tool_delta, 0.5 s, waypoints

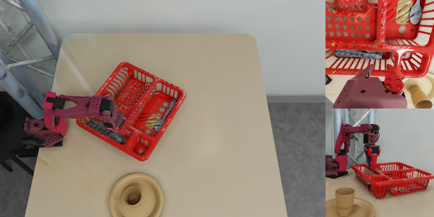R -147 818 330, 0 100 -1, 89 0 -45, 28. Camera 912, -1 90 44, 100 1 0

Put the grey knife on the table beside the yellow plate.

R493502561523492502501
